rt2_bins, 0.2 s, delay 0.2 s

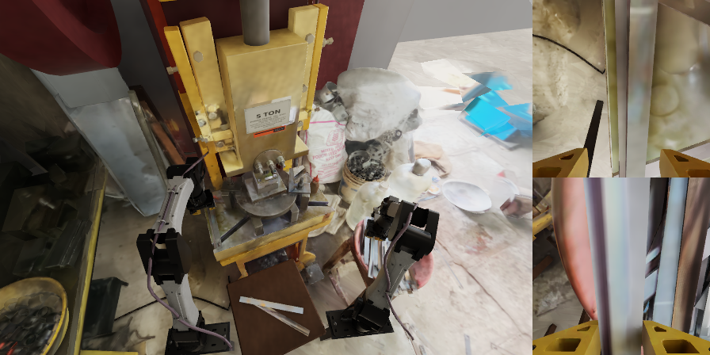R 322 -484 647, 2 -1 -100, -41 -91 0, 21. L 407 253 879, 8 -1 -100, 25 -97 3, 38. Camera -64 29 1603, 64 -4 -77, -9 -100 -3

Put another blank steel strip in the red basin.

0 134 108 122 129 127 127 255 128 128 128 128 128 128 151
